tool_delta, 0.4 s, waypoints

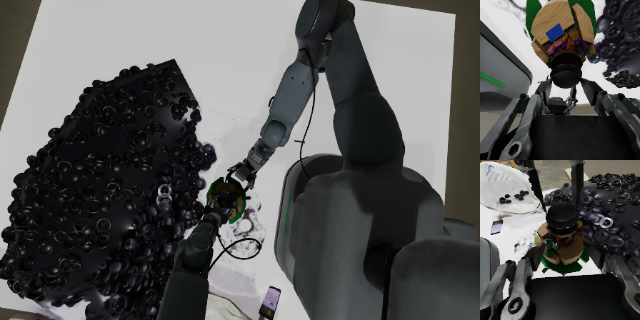R -29 948 -5, -52 58 -63, -78 0 63, 76. L -60 906 -48, 22 87 45, -90 0 44, 53. Camera 1187, 0 99 12, 100 0 0

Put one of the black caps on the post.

R498500500500498499501 L504502504500500500460
